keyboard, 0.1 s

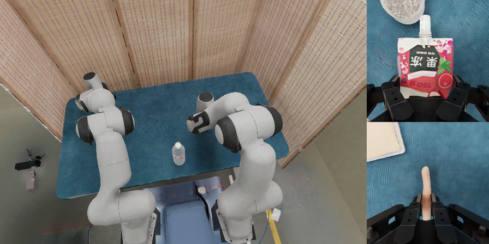R 104 1184 642, 1 100 0, 23 0 -97, 13. L -514 1195 797, 2 100 -1, -52 1 -85, 72. Camera 1235, -1 86 50, 100 1 0

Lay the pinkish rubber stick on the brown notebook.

R> d7 r1 w10 x13 L> d8 r4 s6 q1 l1 x40
